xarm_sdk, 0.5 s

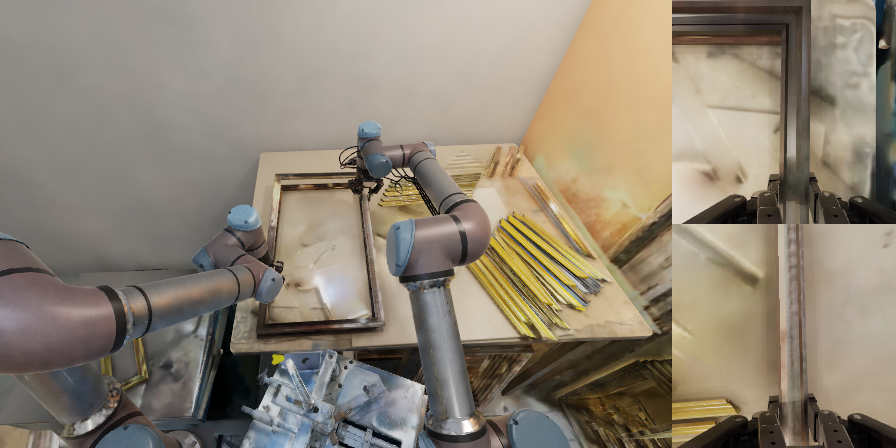R 831 -145 70, 2 0 -100, 2 100 0, 27. L 477 209 59, 2 0 -100, 0 100 0, 27. Camera -64 -16 940, 66 -1 -75, -3 -100 -2
right.set_servo_cartesian([830.9, -144.9, 70.0, -180.0, 1.0, 179.0])
right.set_gripper_position(265)
left.set_servo_cartesian([477.4, 209.0, 58.8, 180.0, 1.1, -179.8])
left.set_gripper_position(263)

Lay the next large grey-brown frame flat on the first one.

right.set_servo_cartesian([830.0, -142.7, 53.8, -179.8, 0.0, 178.5])
right.set_gripper_position(4)
left.set_servo_cartesian([476.7, 212.0, 47.9, 180.2, 0.4, -179.9])
left.set_gripper_position(4)
